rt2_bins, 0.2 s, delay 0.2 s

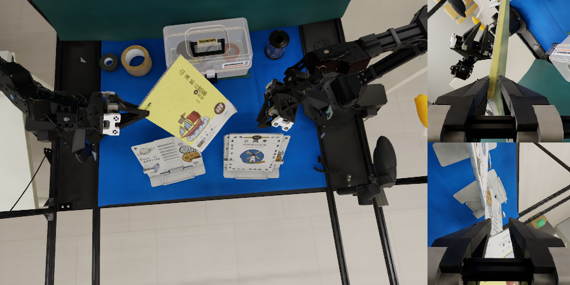R -128 -148 271, -39 48 -79, -87 10 49, 19. L -113 152 376, 0 -89 -46, 66 35 -67, 7. Camera -318 -2 941, 21 -1 -98, -8 -100 0

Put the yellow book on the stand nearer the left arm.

0 128 128 128 128 128 128 171 123 140 123 144 117 105 255
